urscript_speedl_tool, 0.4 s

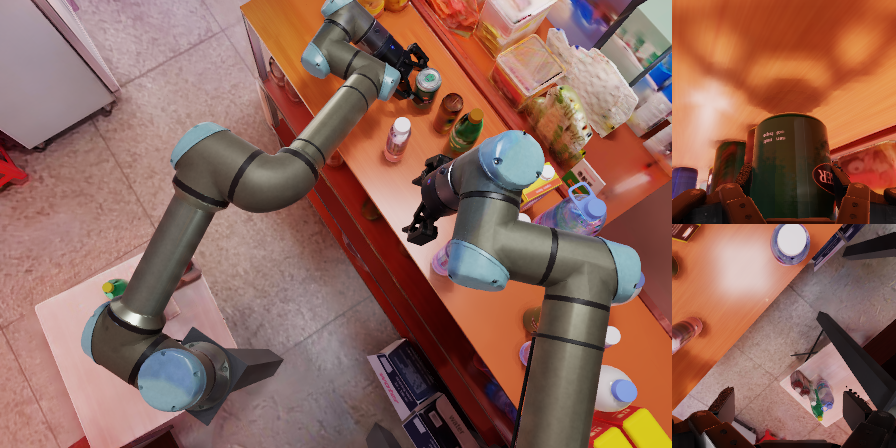R 136 899 249, -27 96 7, -25 0 -97, 88. L 225 1193 638, 74 52 -42, 49 -1 87, 64. Camera 2058, 0 97 24, 100 0 0

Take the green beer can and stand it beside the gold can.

speedl(in_tool([0.000, 0.000, 0.000, 0.00, 0.00, 0.00]), a=5) # right
rq_move(0) # right
speedl(in_tool([0.026, 0.001, 0.018, 0.00, 0.00, 0.00]), a=5) # left
rq_move(186) # left
